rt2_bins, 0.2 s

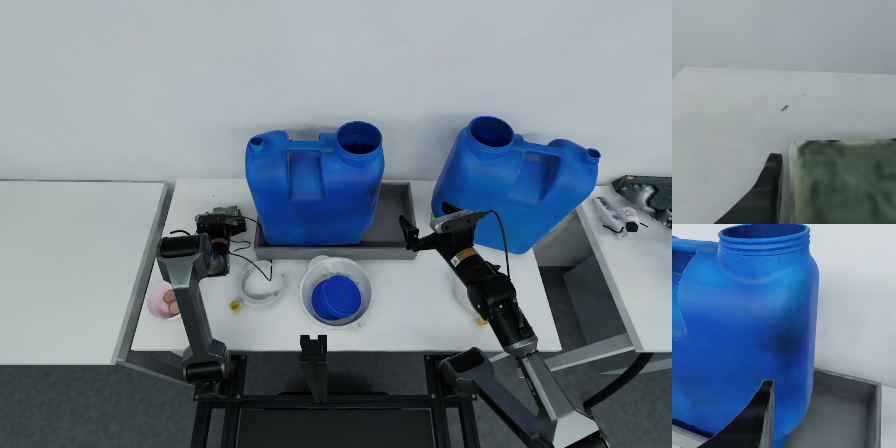R 279 -187 351, 89 36 -26, 37 -93 -4, 100. L 475 364 25, 95 14 -28, 13 -99 -4, 93. Camera -129 21 996, 51 -2 -86, 0 -100 2

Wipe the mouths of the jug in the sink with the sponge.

0 128 128 128 128 128 128 0 117 127 150 127 136 128 16
